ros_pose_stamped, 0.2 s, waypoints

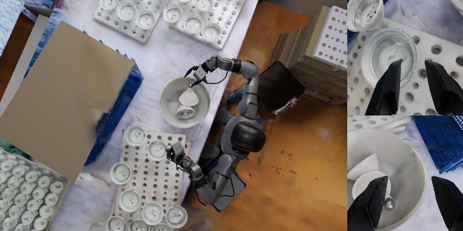R 323 -193 244, 50 69 -53, 86 -45 24, 53. L 298 179 197, 65 -25 -72, -65 -67 -36, 29. Camera 297 104 1504, 3 -8 -100, -94 -34 0
right_pose: {position: {x: 0.3231, y: -0.1927, z: 0.2441}, orientation: {x: -0.714, y: -0.502, z: -0.461, w: 0.156}}
right_gripper: {position: 0.0530}
left_pose: {position: {x: 0.2985, y: 0.1792, z: 0.1974}, orientation: {x: -0.834, y: 0.405, z: -0.374, w: 0.034}}
left_gripper: {position: 0.0287}

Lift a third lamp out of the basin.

right_pose: {position: {x: 0.3241, y: -0.1844, z: 0.2265}, orientation: {x: -0.682, y: -0.587, z: -0.415, w: 0.134}}
right_gripper: {position: 0.0520}
left_pose: {position: {x: 0.2984, y: 0.1791, z: 0.1974}, orientation: {x: -0.834, y: 0.405, z: -0.374, w: 0.034}}
left_gripper: {position: 0.0300}
